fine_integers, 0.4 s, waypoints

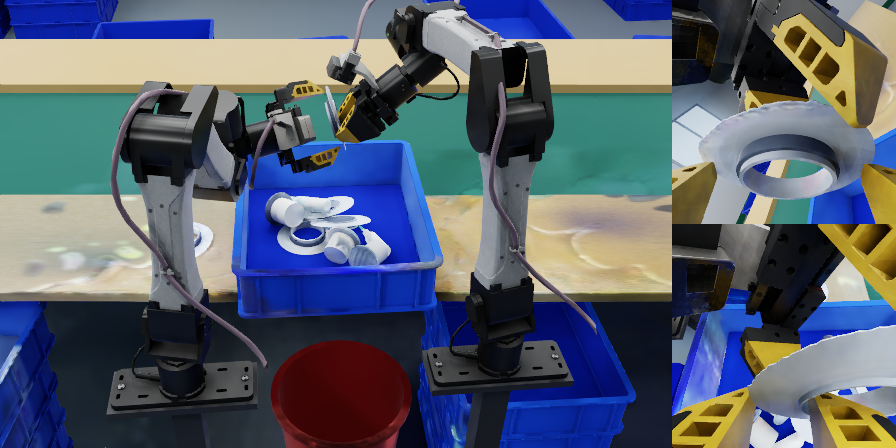R 318 -31 249, -3 77 -64, 100 -1 -6, 31. L 347 -4 249, 26 -96 11, -54 -24 -81, 89. Camera -766 83 857, 80 -8 -59, -9 -100 0
31847,-3073,24917,-17168,-16452,-7408,3130,34712,-430,24858,8237,-17506,21252,8903

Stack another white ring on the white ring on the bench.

31845,-3074,24924,-17155,-16444,-7394,2852,35478,-1172,24536,8708,-17347,21252,8446
